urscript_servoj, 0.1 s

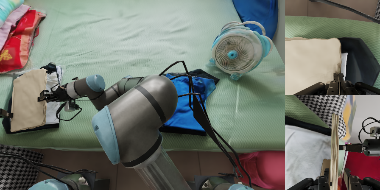R joints 130 -32 84 -197 -39 50, 386 487 131, -11 93 -36, -25 32 91, 32. L joints 136 -69 117 -135 -113 38, 323 670 75, 25 -31 -92, -11 93 -34, 4. Camera 79 0 814, 45 2 -89, 2 -100 -1
servoj([2.2723, -0.5619, 1.4618, -3.4431, -0.6832, 0.8737]) # right
rq_move(161) # right
servoj([2.3759, -1.1994, 2.0449, -2.3593, -1.9730, 0.6689]) # left
rq_move(244) # left

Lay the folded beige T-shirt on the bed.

servoj([2.2865, -0.5376, 1.4241, -3.4396, -0.6946, 0.8861]) # right
rq_move(255) # right
rq_move(254) # left
